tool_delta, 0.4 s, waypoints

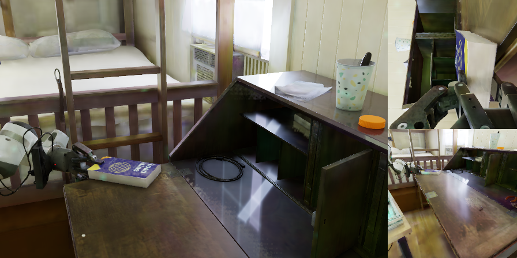R -287 534 1081, 93 1 -36, -1 100 0, 33. Camera 543, 0 35 94, 100 0 0

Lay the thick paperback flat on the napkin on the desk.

R490431512501499500467
